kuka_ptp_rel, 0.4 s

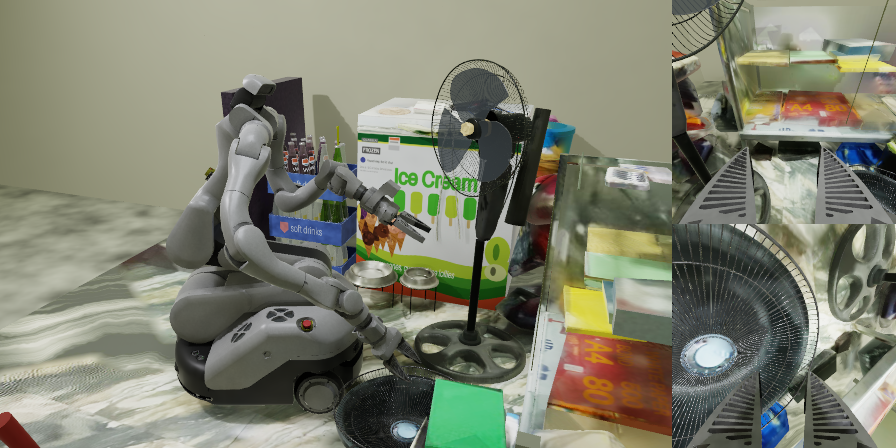R joints -65 -52 -19 -90 -71 9 19, 474 -348 260, 62 13 -77, 54 64 54, 59. L joints 46 12 34 -135 -43 64 47, 538 -61 600, 83 -30 -47, -34 -94 0, 88. Base. Head -19 31. Camera 231 -1915 1312, 1 94 -34, 100 -1 0

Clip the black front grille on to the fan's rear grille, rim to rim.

R: GRIP(60.4)
SET_base({forward -2.9, left 2.7, turn_left -2.30})
